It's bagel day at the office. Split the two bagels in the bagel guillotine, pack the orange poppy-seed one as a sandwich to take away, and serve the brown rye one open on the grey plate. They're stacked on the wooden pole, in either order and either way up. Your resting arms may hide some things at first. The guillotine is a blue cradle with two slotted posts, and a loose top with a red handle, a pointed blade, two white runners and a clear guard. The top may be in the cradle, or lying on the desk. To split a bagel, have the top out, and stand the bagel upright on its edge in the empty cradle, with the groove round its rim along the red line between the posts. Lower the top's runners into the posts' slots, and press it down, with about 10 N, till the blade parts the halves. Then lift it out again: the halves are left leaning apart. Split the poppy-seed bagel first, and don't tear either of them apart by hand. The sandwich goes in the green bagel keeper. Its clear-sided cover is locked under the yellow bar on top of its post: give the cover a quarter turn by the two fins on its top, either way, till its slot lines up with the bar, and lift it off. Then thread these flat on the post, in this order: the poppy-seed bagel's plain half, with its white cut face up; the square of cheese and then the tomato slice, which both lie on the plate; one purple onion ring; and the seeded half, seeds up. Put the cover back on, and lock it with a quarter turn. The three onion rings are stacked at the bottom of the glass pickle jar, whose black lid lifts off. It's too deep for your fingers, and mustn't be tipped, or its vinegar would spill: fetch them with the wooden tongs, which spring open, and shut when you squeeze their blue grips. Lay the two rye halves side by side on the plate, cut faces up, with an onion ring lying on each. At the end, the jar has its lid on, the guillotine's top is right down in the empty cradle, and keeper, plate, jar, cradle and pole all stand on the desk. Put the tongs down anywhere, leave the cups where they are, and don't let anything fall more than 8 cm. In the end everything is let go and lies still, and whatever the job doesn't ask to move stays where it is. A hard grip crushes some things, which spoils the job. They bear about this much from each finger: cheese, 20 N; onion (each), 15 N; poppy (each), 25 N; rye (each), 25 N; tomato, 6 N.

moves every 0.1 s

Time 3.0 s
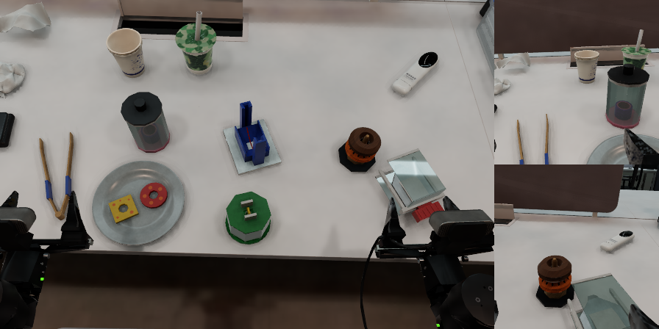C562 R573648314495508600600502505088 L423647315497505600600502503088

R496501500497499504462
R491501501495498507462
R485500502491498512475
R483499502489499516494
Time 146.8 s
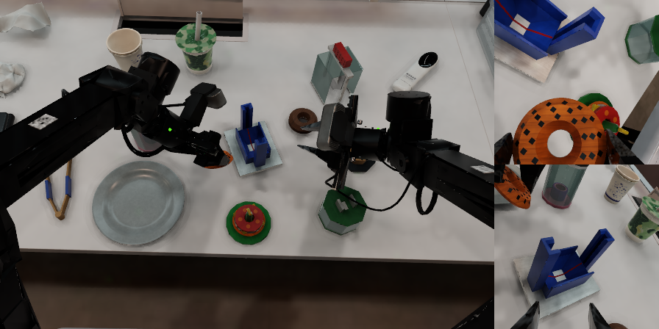C562 R529657350415540535523468592033 L489663340561579503567451444064

R525513529484518495500 L492503519516485507500
R524515530484518494500 L492504519517485507500
R522518530484519494500 L493503518517485507500
R520521529484519495500 L494503518517485507500
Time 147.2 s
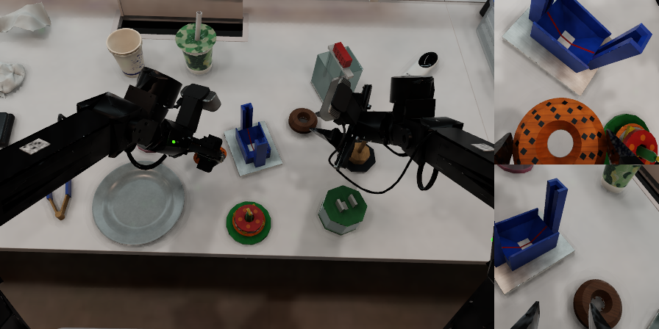C562 R536661360425551542538481590033 L487666343551583524579466448064

R515526527484519495500 L494504519518485507500
R512529526484519495500 L494504519518485507500
R506532522484519495500 L494503518518485507500
R500534517485518495500 L494502518517485506500
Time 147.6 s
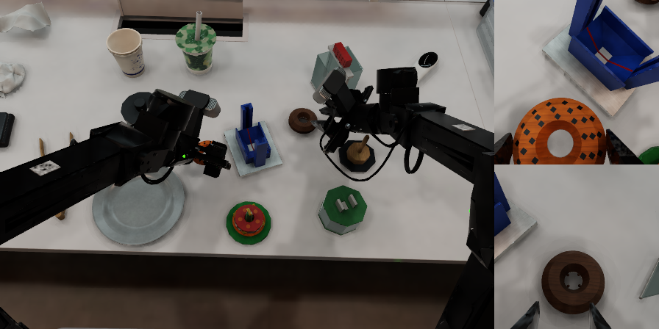C562 R540673371441566547559495581033 L484670348535580549590486458064

R500523509490512497500 L496499514512490504500
R503509504495506499500 L496500514513489504500
R503500502 L495503514515487505500
R504500502 L494510514512490504500
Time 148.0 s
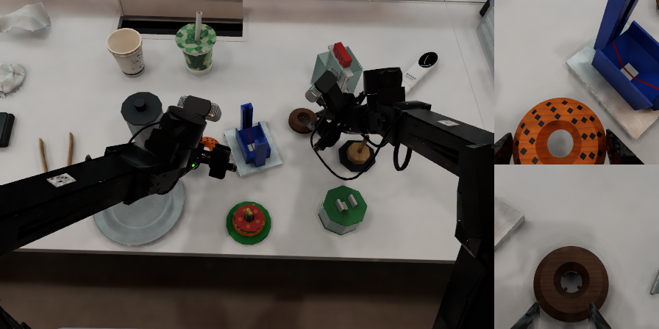C562 R539677372445570546564499577033 L483672350524575561594497467064

R503501500 L494512514507494502500
R503501500 L495512513504496501500
R502501501 L496509511503497500500
L496507509503498500500
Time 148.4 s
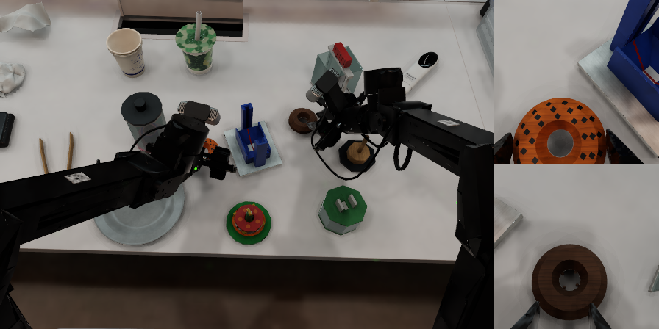C562 R539678372446570546564499577033 L482678353520573565596500471064

L497505508503498500500
L498505507503499500500
L498505507503499501500
L498505507
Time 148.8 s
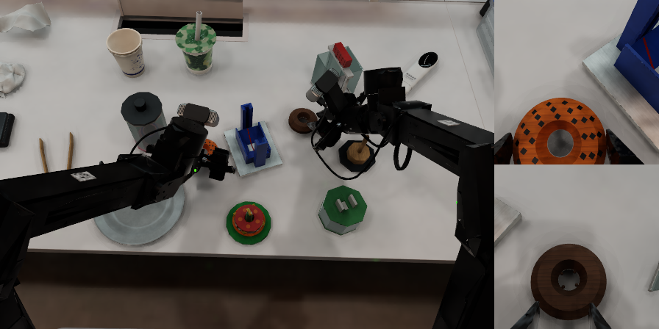C562 R539678372446570546564499576033 L481681354520573566596500472064

L498504507
L498501506
L498499505
L498498505
